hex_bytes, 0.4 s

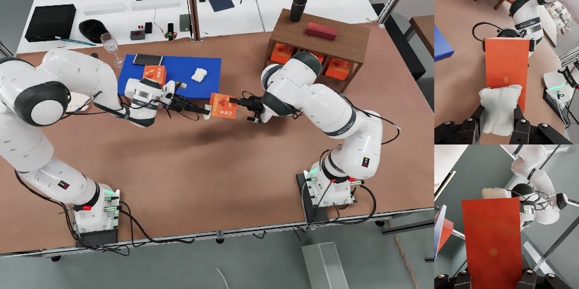R 35 948 686, -91 -41 -11, 39 -70 -60, 50. L -73 957 627, 87 49 -2, 37 -70 -61, 37. Camera 1136, -2 90 43, 100 2 0

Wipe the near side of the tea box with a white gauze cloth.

805803801800800800E297F9804802800800800FFD
